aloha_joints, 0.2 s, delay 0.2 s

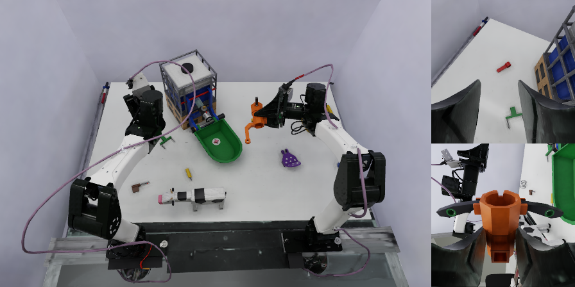R joints 3 98 70 -1 -69 60, 371 -119 265, 27 95 -17, 2 -18 -98, 36. L joints -18 85 64 1 -43 -14, 439 292 259, 86 46 -24, 48 -88 2, 49. Camera -169 60 981, 52 -3 -86, -3 -100 2
[-0.310, 1.477, 1.124, 0.013, -0.755, -0.247, 0.53, 0.051, 1.708, 1.215, -0.018, -1.207, 1.040, 0.39]

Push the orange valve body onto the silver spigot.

[-0.311, 1.484, 1.126, 0.008, -0.762, -0.249, 0.53, 0.084, 1.747, 1.208, 0.092, -1.270, 1.078, 0.00]
